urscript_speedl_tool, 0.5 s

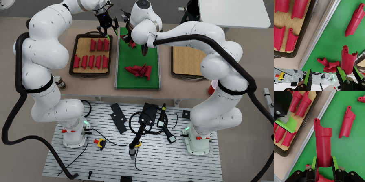R -31 901 781, -21 97 13, 85 12 51, 36. L -147 871 806, 35 88 -33, 84 -13 53, 57. Camera 1085, 1 91 42, 100 -1 0

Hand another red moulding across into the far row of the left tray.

speedl(in_tool([-0.077, -0.031, -0.067, 0.41, 0.06, -0.30]), a=5) # right
rq_move(255) # right
speedl(in_tool([-0.138, 0.075, -0.012, -0.26, -0.08, -0.30]), a=5) # left
rq_move(90) # left
